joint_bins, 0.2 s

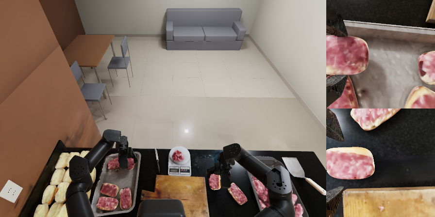R joints -104 -58 121 -84 30 -55 46, 425 -345 59, 0 0 -100, 8 100 0, 85. L joints -84 36 -92 -55 -24 -61 -66, 520 247 61, 0 0 -100, -14 99 0, 67. Camera -43 -23 1188, 70 3 -71, 3 -100 -1

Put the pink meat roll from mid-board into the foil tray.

128 128 128 128 128 128 128 230 131 125 128 134 120 127 136 166
